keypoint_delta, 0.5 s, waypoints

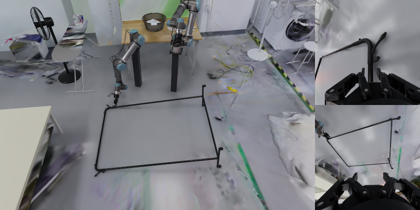R 196 1287 2059, -12 82 -56, 98 0 -22, 88. L -637 2259 2149, -16 81 -56, 5 57 82, 45. Camera 1600, -1 72 69, 100 1 0

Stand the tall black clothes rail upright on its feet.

R500500500 L497521486498477468502524535
